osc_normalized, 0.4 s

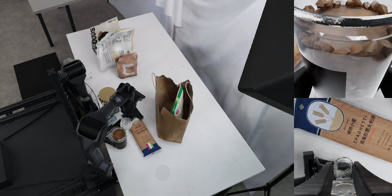R 215 -117 157, 3 1 -100, 45 -89 0, 22. L 129 -156 38, 37 -85 -38, -91 -41 1, 74. Camera 23 -745 1217, 24 53 -81, 91 -41 0

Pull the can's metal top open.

[0.010, 0.000, 0.008, 0.003, -0.023, 0.000, 1.00, 0.003, 0.004, 0.000, 0.000, 0.000, 0.000, 0.34]
